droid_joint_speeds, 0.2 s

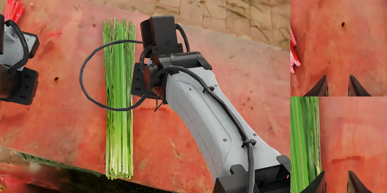R joints 24 98 73 -39 7 16, 385 -32 130, 46 6 -89, 11 -99 -1, 25. L joints 13 73 53 -42 7 12, 304 232 143, 48 -1 -88, 0 -100 1, 25. Camera 4 -9 718, 51 -2 -86, 19 -97 13

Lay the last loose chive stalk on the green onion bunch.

[-0.21, -0.11, -0.10, 0.02, -0.05, -0.12, 0.73, 0.00, 0.00, 0.00, 0.00, 0.00, 0.00, 0.74]
